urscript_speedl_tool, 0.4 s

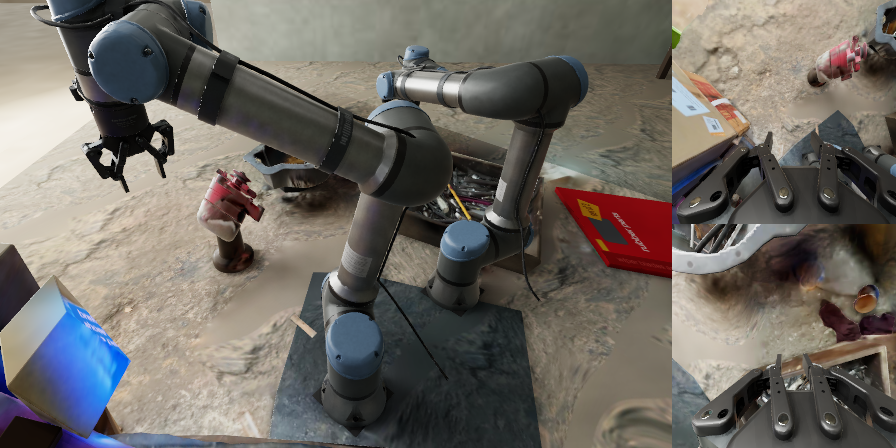R 230 653 1303, -6 100 3, 69 2 72, 34. L -353 378 614, -9 99 14, 76 -2 65, 61. Camera 892, -1 62 79, 100 1 0

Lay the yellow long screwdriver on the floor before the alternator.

speedl(in_tool([-0.285, 0.159, 0.157, -0.06, -0.09, 1.05]), a=5) # right
rq_move(156) # right
speedl(in_tool([0.000, 0.000, 0.000, 0.00, 0.00, 0.00]), a=5) # left
rq_move(76) # left
